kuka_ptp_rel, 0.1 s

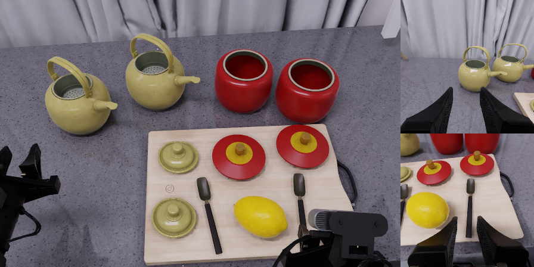R joints 70 60 -29 -61 59 109, 222 -168 73, 79 3 -62, -6 -99 -12, 30. L joints -2 63 -31 -1 -17 0, 358 283 160, 98 -2 -21, -2 -100 1, 39. Camera 15 32 641, 59 -5 -80, -9 -100 0

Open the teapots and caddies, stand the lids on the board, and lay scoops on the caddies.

R: PTP_REL {A1 0.00, A2 0.08, A3 -0.05, A4 0.01, A5 0.04, A6 -0.05}
R: GRIP(28.8)
L: GRIP(39.7)
